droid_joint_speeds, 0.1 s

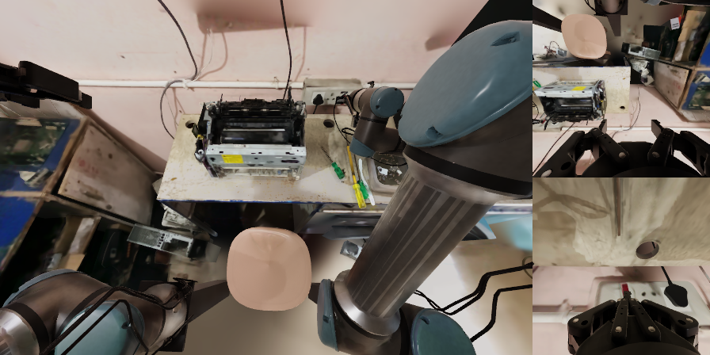R joints 76 -54 110 -195 -80 -9, 753 -306 89, 76 0 -65, 0 100 0, 0. L joints 72 -125 113 -103 -81 -16, 378 365 413, 46 1 -89, 0 100 1, 88. Camera 122 1 651, 43 2 -90, 2 -100 -1

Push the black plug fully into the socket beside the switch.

[-0.02, -0.14, 0.12, 0.03, 0.02, -0.02, 1.00, 0.00, 0.00, 0.00, 0.00, 0.00, 0.00, 0.00]
